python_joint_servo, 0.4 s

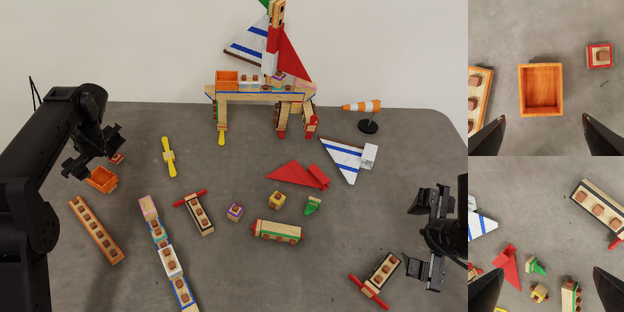R joints -7 63 61 -56 -5 98, 276 -320 183, 48 3 -88, -85 25 -46, 75. L joints 2 131 125 -72 -10 -56, 486 350 99, 15 18 -97, 86 -51 3, 67. Camera 6 11 716, 65 0 -76, 2 -100 1
right.servo_j([-0.116, 1.108, 1.061, -0.982, -0.088, 1.713])
right.gripper.move(0.075)
left.servo_j([0.035, 2.292, 2.176, -1.263, -0.175, -0.984])
left.gripper.move(0.067)

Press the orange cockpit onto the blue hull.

right.gripper.move(0.077)
left.servo_j([0.033, 2.309, 2.176, -1.267, -0.209, -1.000])
left.gripper.move(0.066)
